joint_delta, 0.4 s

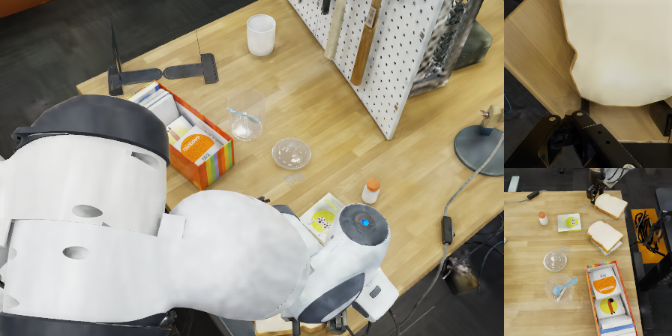R joints -63 46 29 -121 -46 154 39, 469 -264 9, -1 3 -100, 63 78 2, 61. Camera 147 -454 944, 35 47 -81, 81 -59 0

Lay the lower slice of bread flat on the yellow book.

R526418442378468586669499
